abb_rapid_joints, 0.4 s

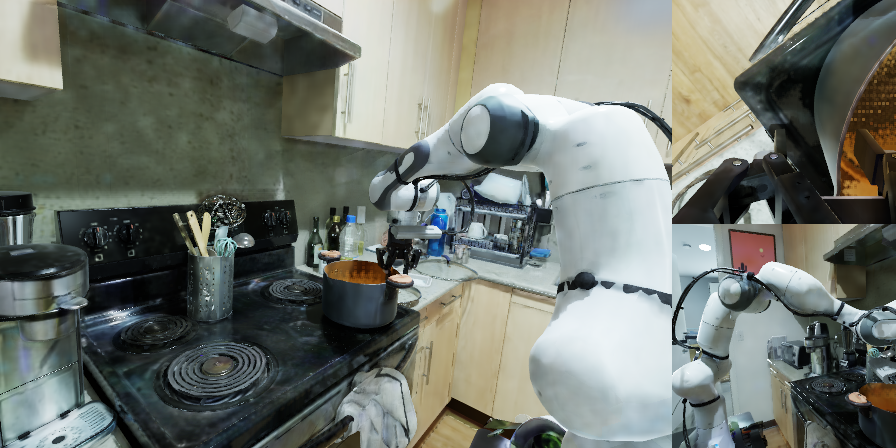R joints -36 23 -6 -97 1 121 -3, 495 -440 101, -1 -1 -100, 63 78 -1, 53. Camera 82 464 426, 58 -80 -17, -80 -59 6
MoveAbsJ [-36.5,22.7,-5.5,-97.2,0.5,120.5,-3.2], vmax, fine, tool0;
g_MoveTo 53.0;

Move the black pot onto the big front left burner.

MoveAbsJ [-36.5,22.1,-5.5,-97.7,1.2,120.5,-3.4], vmax, fine, tool0;
g_MoveTo 52.5;
